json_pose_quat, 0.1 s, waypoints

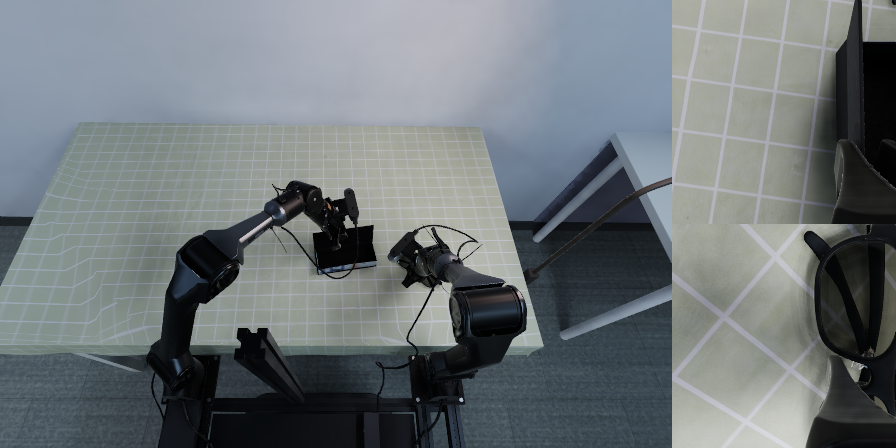R 272 -287 24, 29 -8 -95, 67 -70 26, 26. L 345 -74 90, 6 -42 -91, -99 -16 1, 15. Camera -122 -40 957, 50 -2 -87, 0 -100 2
{"right": {"position": [0.272, -0.287, 0.024], "rotation": [0.095, 0.914, 0.376, 0.118], "gripper": 0.026}, "left": {"position": [0.345, -0.074, 0.090], "rotation": [0.143, 0.743, -0.633, 0.162], "gripper": 0.015}}

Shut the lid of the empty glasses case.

{"right": {"position": [0.276, -0.285, 0.023], "rotation": [0.095, 0.914, 0.372, 0.130], "gripper": 0.045}, "left": {"position": [0.315, -0.076, 0.093], "rotation": [0.124, 0.746, -0.637, 0.152], "gripper": 0.036}}
